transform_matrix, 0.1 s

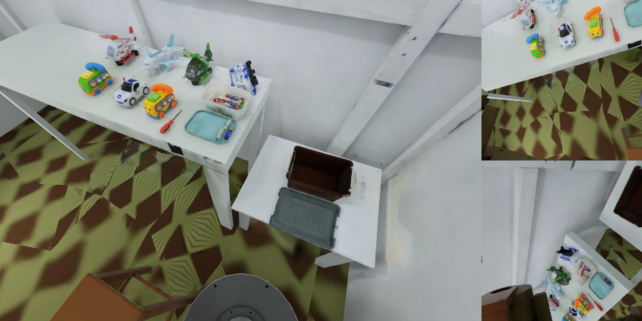R 415 -457 601, 72 -1 -69, -69 3 -72, 84. L 422 450 602, 70 -1 -72, -48 -75 -46, 84. Base. Head 0 57. Camera 216 0 552, 54 1 -84, 1 -100 0
right matrix: -0.026 -0.694 0.720 0.415 -1.000 0.031 -0.006 -0.457 -0.018 -0.720 -0.694 0.601; gripper: 0.084
left matrix: 0.536 -0.475 0.698 0.422 -0.659 -0.752 -0.006 0.450 0.528 -0.457 -0.716 0.602; gripper: 0.084
base: 0.000 0.000 0.000
head: 0.000 0.999

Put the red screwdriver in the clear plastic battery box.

right matrix: -0.027 -0.694 0.720 0.415 -0.999 0.031 -0.007 -0.457 -0.017 -0.720 -0.694 0.602
base: 0.009 -0.004 0.001
